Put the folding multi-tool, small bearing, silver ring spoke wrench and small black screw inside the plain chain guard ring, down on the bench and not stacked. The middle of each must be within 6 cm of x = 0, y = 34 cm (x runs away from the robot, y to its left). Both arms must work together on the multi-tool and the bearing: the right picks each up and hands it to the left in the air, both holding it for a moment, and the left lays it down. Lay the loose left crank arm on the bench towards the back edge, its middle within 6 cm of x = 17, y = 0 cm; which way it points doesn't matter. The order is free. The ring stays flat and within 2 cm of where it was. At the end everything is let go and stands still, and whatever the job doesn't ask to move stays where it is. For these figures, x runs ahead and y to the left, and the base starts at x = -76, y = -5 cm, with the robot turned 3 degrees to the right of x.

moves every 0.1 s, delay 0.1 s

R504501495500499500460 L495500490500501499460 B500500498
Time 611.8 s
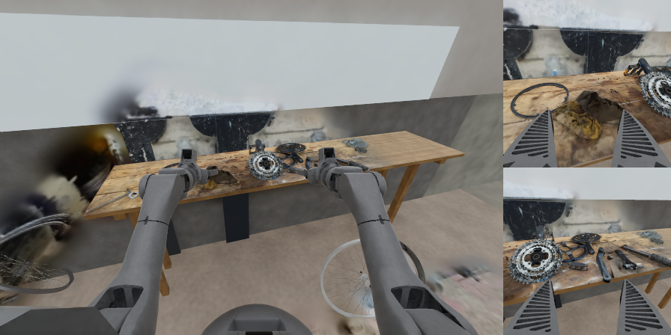C530 R569618437501544590600497500119e559597280 L451619438499544590600498502119e442597279 E500530

R507502490500499500460 L490499480500501498460
R511504485500498500460 L485500471499501498460
R512506482499498500468 L485501467499502497483
R514506482499498499478 L484502467499502497492
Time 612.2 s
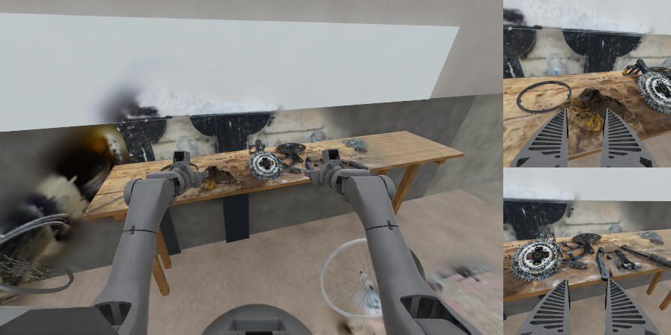C530 R572618432499544590600497503048e562599276 L447617428503543590600495500057e439599272 E500530

R513506481499497499500 L484502466498502498500
R515506479499497499500 L485501466498502497500
R516506478499497499500 L484501466499502497500
R515507478499496499500 L485502465499503497500
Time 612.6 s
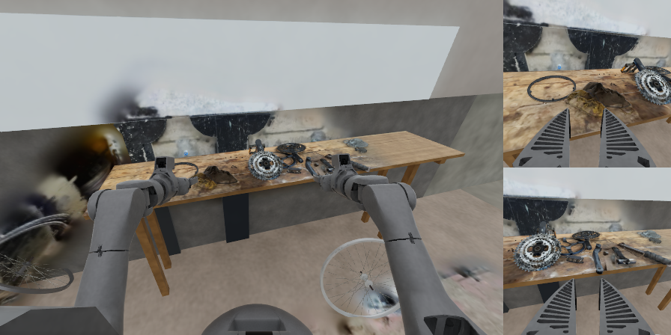C530 R577619425495544590600496507042e568602270 L440617415507544589600490497057e434601261 E500530

R515507478499495498500 L485502465498503496500
R516506478499495498500 L485502465498503496500
R516504478498495498500 L485502465498503497500
R515504478498495498500 L485503465498502497500
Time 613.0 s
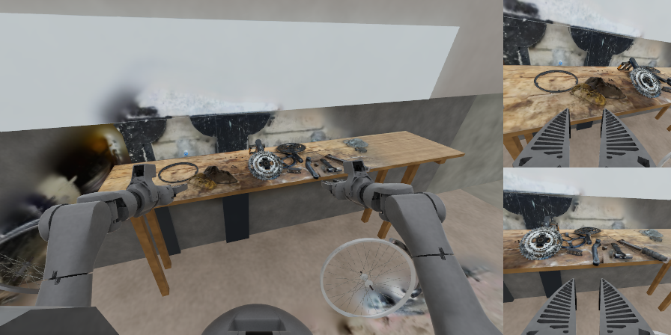C530 R583621416490546588599494514042e577603263 L434616402513545588599485493057e429602250 E500530

R515505478498495498500 L485502466498502496500
R515506478498495498500 L486502466498503496500
R515504478498495498500 L486502465497503496500
R514503478497495498500 L486503465497502496500
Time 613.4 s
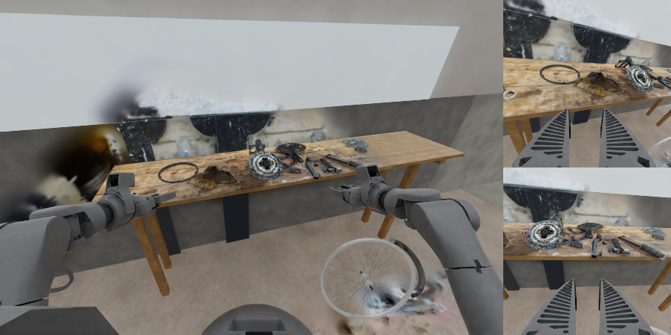C530 R589623408485548586597492522042e585602258 L427616388519546587597479490057e425600239 E500530

R514503479497494498500 L486503466497501497500
R515505478496494498500 L486504466497501497500e485489471
R515505478496494498500 L486503466497502497500e484487471
R515504478496494498500 L482505466496501498500
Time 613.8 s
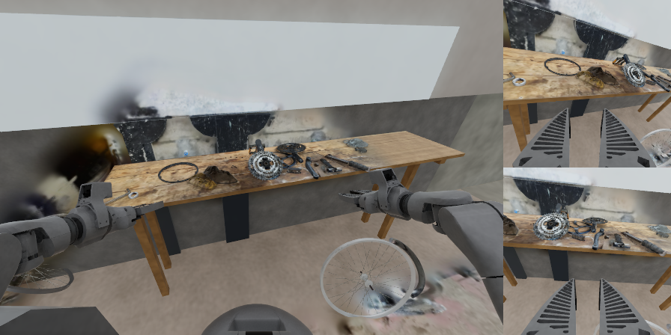C530 R595624399479553582595491530042e595600253 L421617375523548585596473490057e421597229 E500530

R515504479496494497500 L485504466496500498500
R515505479496494497500 L486504466495500498500
R515504478495494498500 L486505466495499499500
R515504478494494498500 L485506466495497500500e496488474
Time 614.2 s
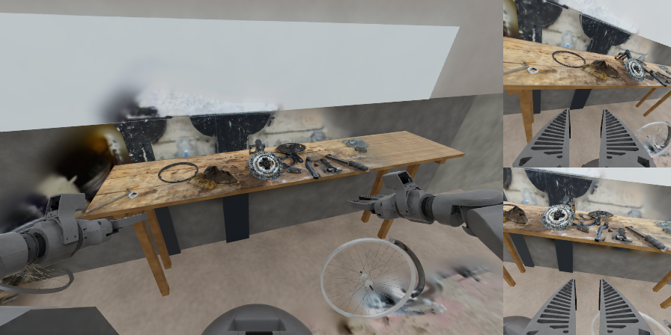C530 R600625391473558577592491539042e604596249 L413617362523552582595471492057e418593219 E500530

R515504478494494498500 L487506466495497499500e497487473
R515504478494494498500 L484509465493495501500
R515504478494494498500 L484509466493493503500
R515503479494495498500 L486508467494492502500
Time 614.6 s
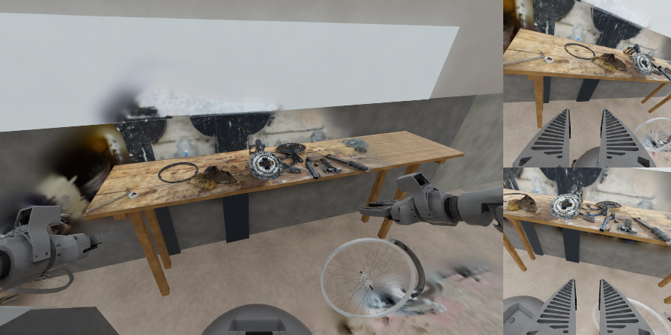C530 R606626382469565569588492547042e612590247 L407619349516558580596472501057e419588209 E500530

R517504476493494498500 L484510466493489504500
R518504473492493498500 L483512465492487506500
R515503480495495498500 L489510474494492505500
R513502482495496498500 L489509476495491505500e509492482
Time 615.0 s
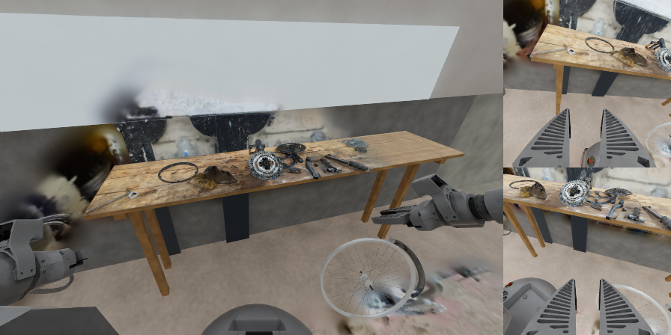C530 R612627373465572560584494555042e619584245 L401622337501565576596478518057e421584200 E500530

R514503477493495498500 L486509473494487506500e515495483
R515502479494496498500 L485509472494485508500
R512502484496497499500 L488508477496486507500
R507502490e512485493 L497506485497492503500e512497490
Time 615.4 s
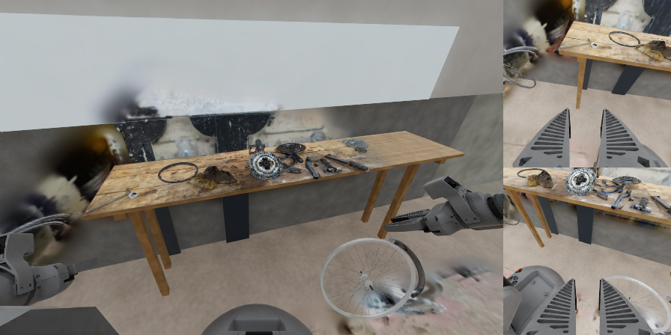C530 R617628365463577553580498560042e624578244 L395626327479570569592490537057e427583195 E500530

R507501492498499499500e512484492 L496505488498493503500e502490487
R508503490497499499500 L493505488498493504500
R506501492 L495504489498494503500
R503500493499499500500 L496503492499495502500e497489490
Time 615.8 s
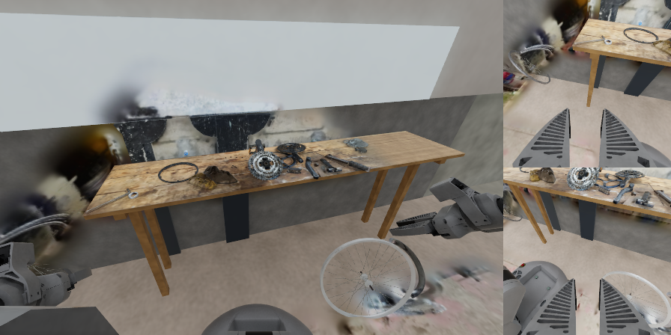C530 R619628363463578550580499560042e627574242 L393628322470571564589496546057e430582191 E500530

R503501494e507488495 L497502494499496502500e491483487
R504501495499499500500e508487495 L496502493499497502500
R503502496 L499501496
R502500497 L499501497500499501500e491486492
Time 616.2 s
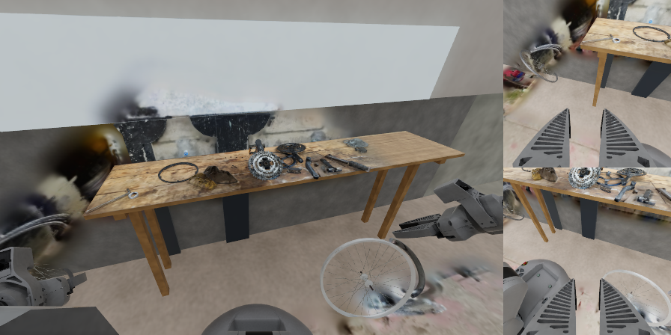C530 R620628361463579549579499561042e629571240 L391629320466571562587498550057e428578188 E500530

R502500496499499500500 L498501496500498501500e489485492
R502500496e505491497 L497501495
R502500497e505490497 L499502497499498501500
R503501496 L499502497
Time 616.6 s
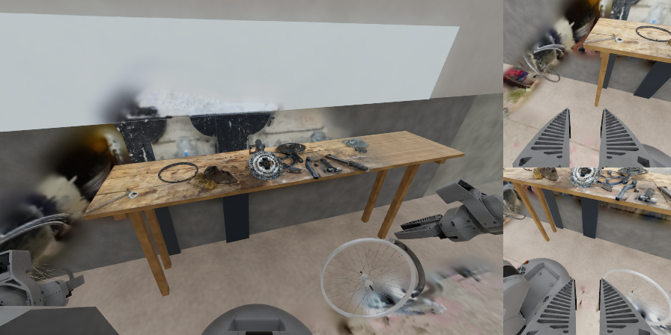C530 R621628360462579548579500562042e630569240 L391630318463571560585500552057e426574186 E500530

R502501497 L500499500e495493497
Le494493497
hold
hold
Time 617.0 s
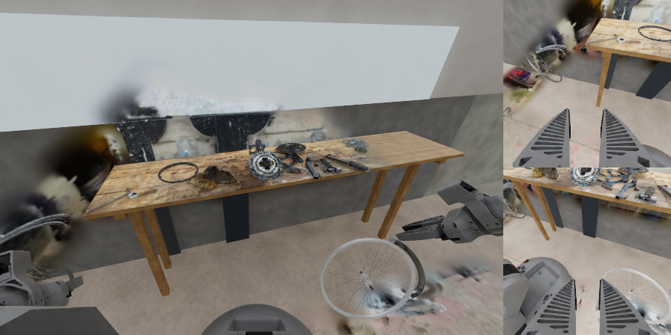C530 R622629359462579548579500562042e630568239 L390629318462570560585500553057e425574186 E500530

hold
B505500500
B510500501
B515501502
B519501502
B521501502
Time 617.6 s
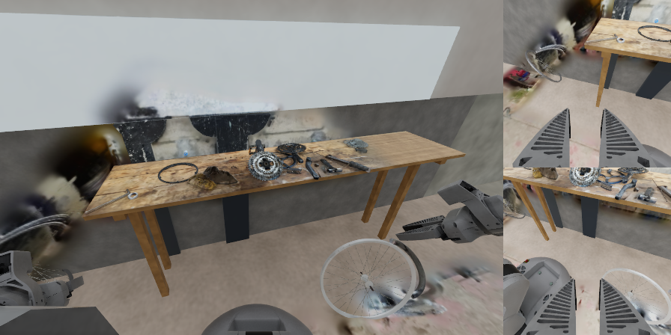C530 R622628360462579548578500562042e630568240 L390629319463571560585500553057e425573187 E500530

B521501503
B521501503
B521501502
B521501503
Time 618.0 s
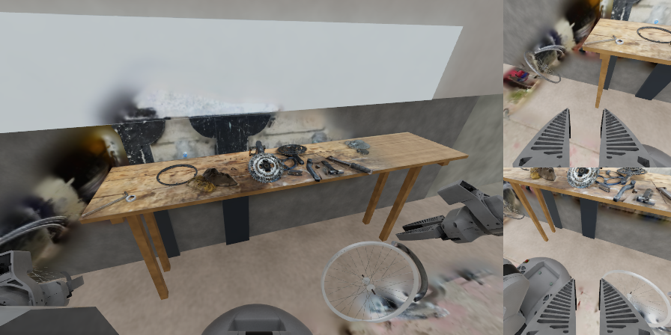C530 R616621365462579548578500563042e626561246 L385622322462571560585500553057e421566190 E500530

B521501503
B522501503
B522501503
B522501503
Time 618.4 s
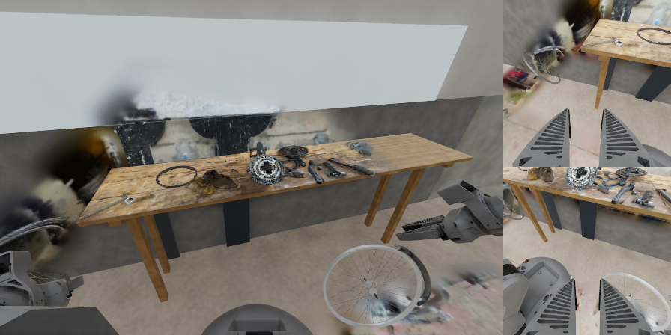C530 R616624361463579548579500561042e624563241 L385625322463571560585500552057e418568189 E500530

B521501503
B521502503
B521502503
B521502503
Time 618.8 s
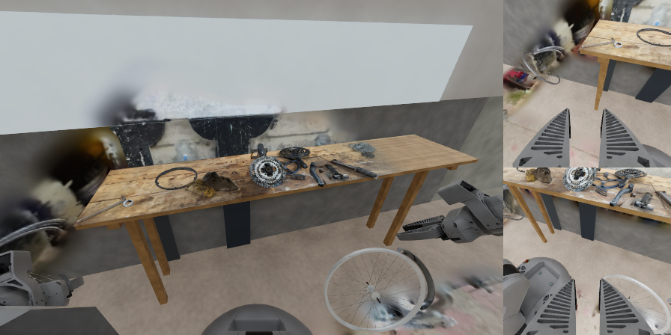C531 R616625361462579548578500562042e625565241 L385626320463571560585500553057e420570188 E500530

B521502503
B522501502
B522501502
B522501503
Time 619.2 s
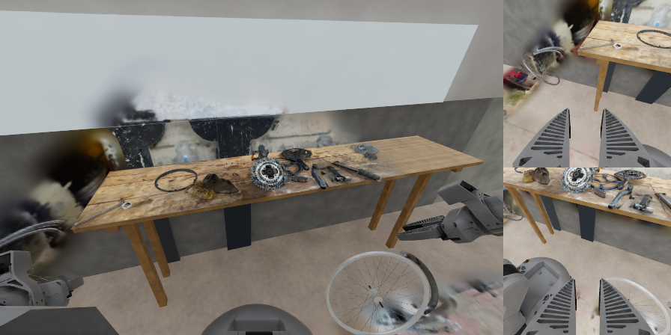C530 R616625364462579548578500562042e625565244 L385626322462571560585500553057e421570189 E500530

B521501503
B521502503
B521502503
B521502503
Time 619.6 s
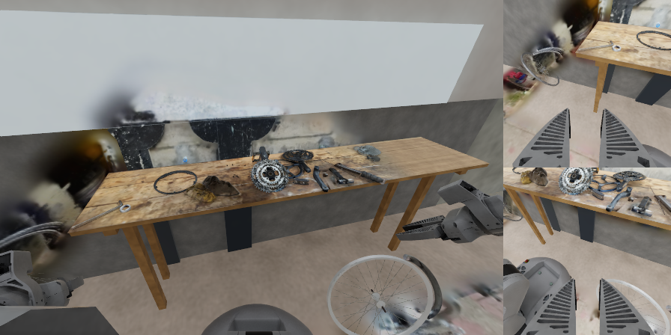C530 R616622363462579548579500562042e624562243 L385623323463571560585500552057e419567190 E500530

B521502503
B521501503
B521501503
B522501503
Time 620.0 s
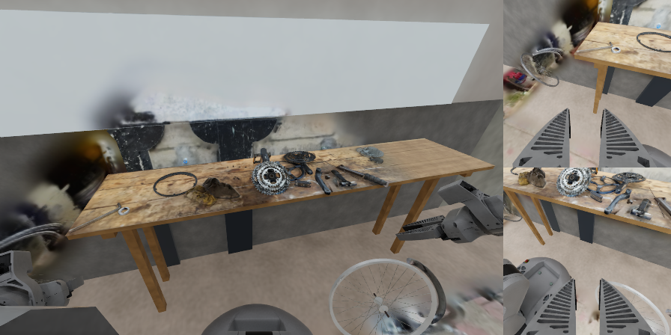C531 R617625363462579548579500562042e625565243 L385626323463571560585500552057e419570190 E500530

B522501503
B522502503
B522502503
B521502503
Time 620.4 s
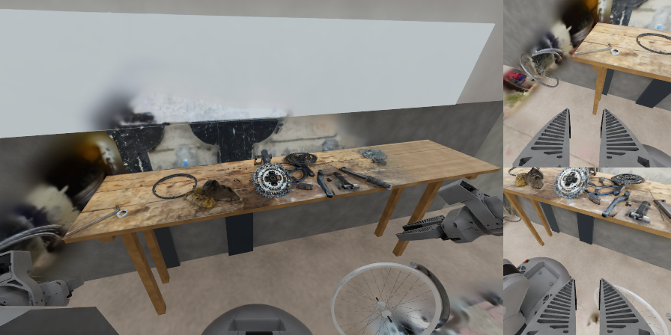C530 R618629363462579548579500562042e627569243 L387630323463571560585500552057e421574190 E500530

B521502502
B521501502
B521501503
B521501503
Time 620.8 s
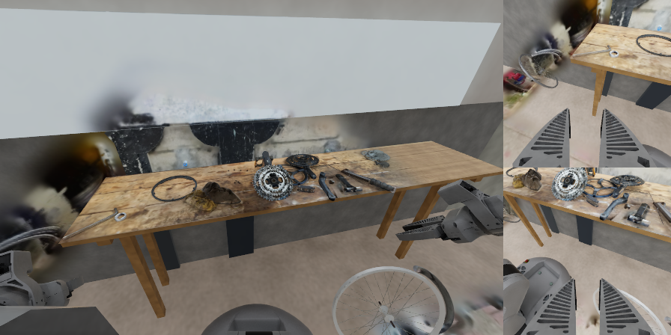C531 R617623367462579548578500562042e626563248 L386624327463571560585500553057e421568194 E500530

B522501503
B522502503
B522502503
B521502503
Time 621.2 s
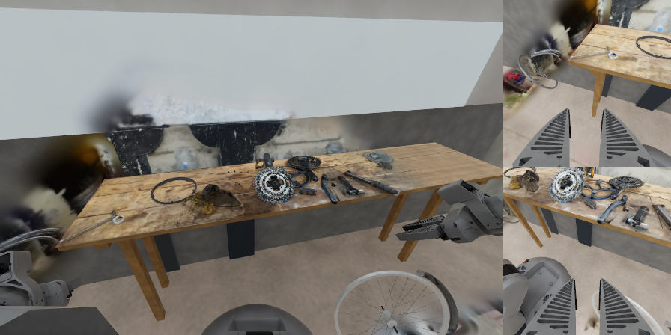C530 R618620363462579548578500562042e628560243 L387621321463571560585500553057e423565189 E500530

B521502503
B521501503
B521501503
B521501503
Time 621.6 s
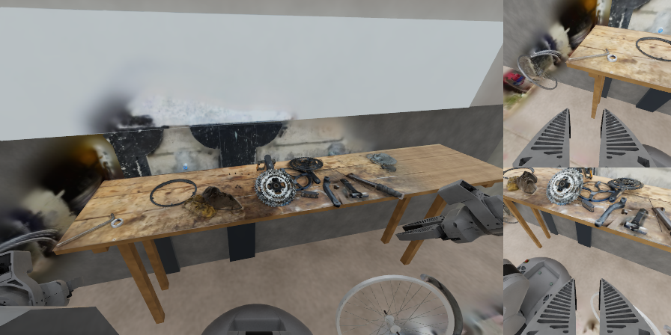C530 R615625362462579548578500563042e625565242 L385627319462571560585500553057e420570187 E500530

B522501503
B522502503
B522502503
B522502503
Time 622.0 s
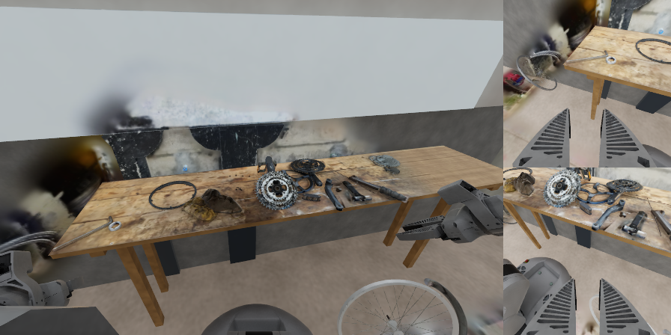C531 R616624362462579548578500562042e625564243 L385625321463571560585500553057e420569189 E500530

B521502503
B521501503
B521501502
B521501502
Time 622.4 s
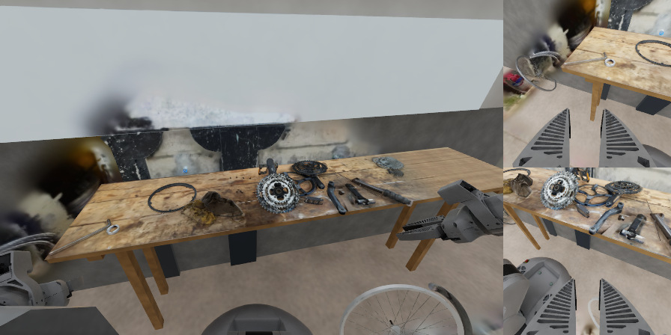C530 R615626364462579548578500563042e625566245 L384628321462571560584500554057e420571189 E500530

B521501503
B522502503
B522502503
B522502503
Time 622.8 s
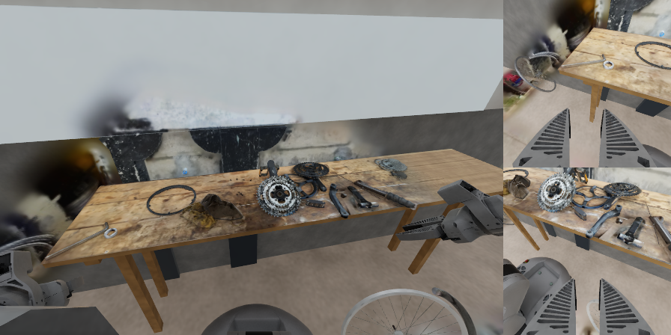C530 R618624362462579548579500562042e626564242 L387625322463571560585500552057e421569189 E500530

B522501503
B521501503
B521501503
B521501503
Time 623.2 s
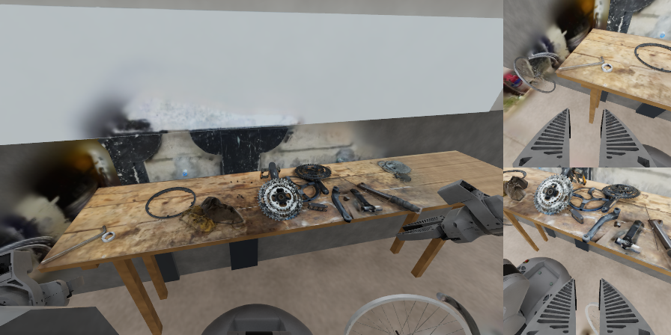C530 R616623362462579548578500562042e626563243 L386624320462571560585500553057e421568188 E500530

B521502503
B521502503
B522502503
B522501503
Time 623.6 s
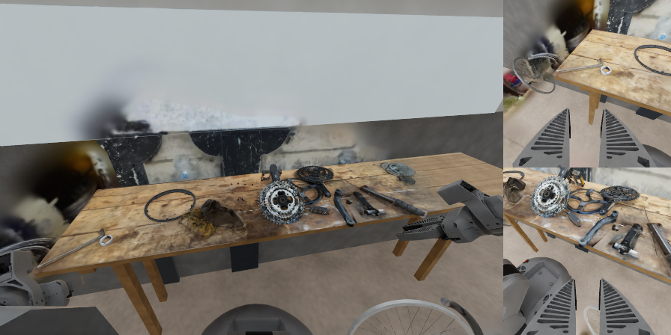C530 R619625364462579548578500562042e628564244 L388626323463571560585500553057e423569190 E500530

B522501503
B522501502
B521501503
B521502503
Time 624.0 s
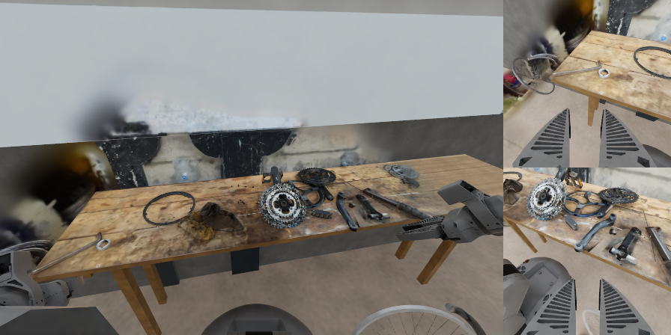C530 R615624361462579548579500561042e623564241 L384625322463571560585500552057e418569189 E500530

B521502503
B521502503
B521501503
B522501503
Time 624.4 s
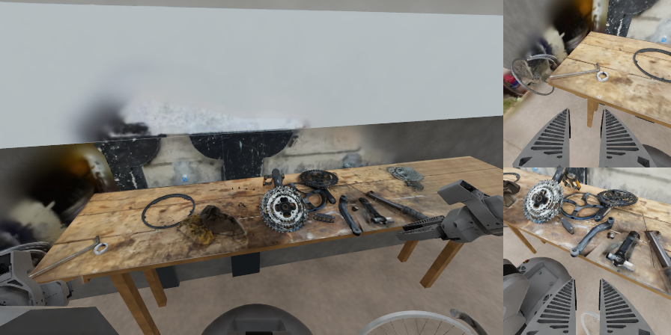C529 R616619362462579548578500562042e625559243 L385620322463571560585500553057e420564189 E500530

B522501503
B522501503
B522502502
B521502502
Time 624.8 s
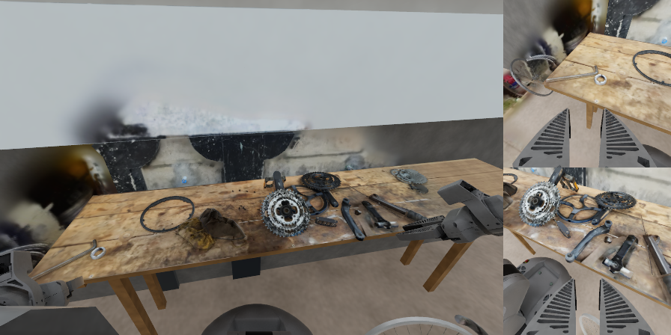C530 R620621363462579548578500562042e629561243 L389622322463571560585500553057e424566189 E500530

B521502503
B521501503
B521501503
B521501503
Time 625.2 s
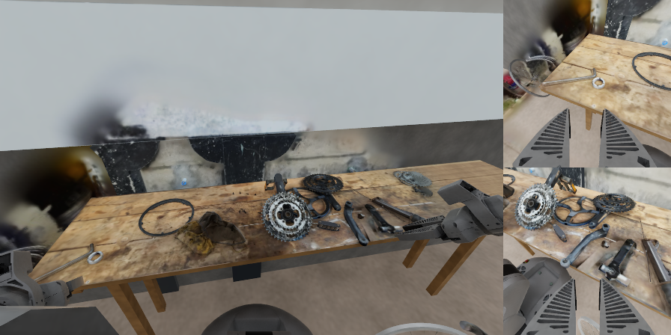C530 R619625364462579548578500562042e627565244 L387626323463571560585500553057e422570191 E500530

B522501503
B522501503
B522502503
B522502503
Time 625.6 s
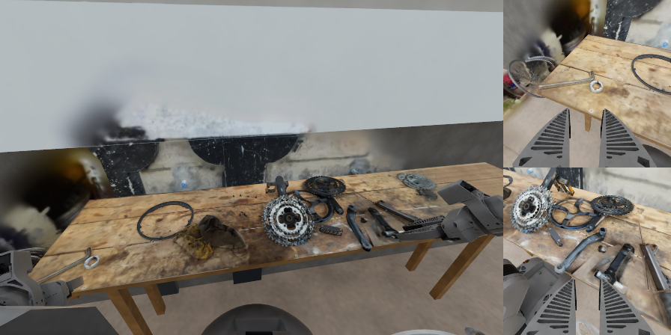C530 R612622362462579548578500562042e621562242 L381624321463571560585500553057e416567189 E500530

B521502503
B521501503
B521501502
B521501503
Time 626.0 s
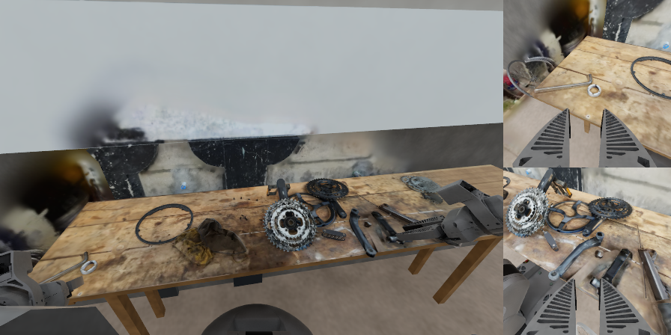C531 R618624363462579548578500562042e627564243 L387626322463571560585500553057e422569189 E500530

B522501503
B522501503
B522501503
B522502503
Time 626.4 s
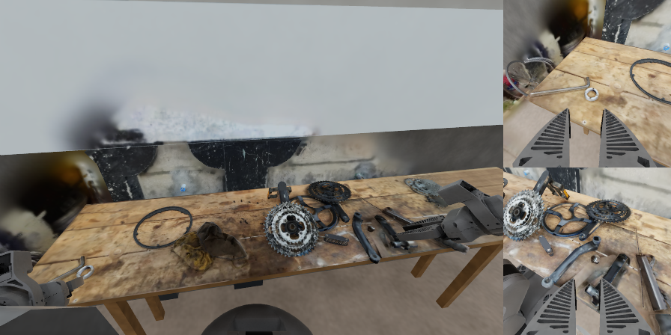C530 R617627360462579548578500562042e626567240 L386629318462571560585500553057e421572186 E500530

B521502503
B516502502
B511501501
B507501501
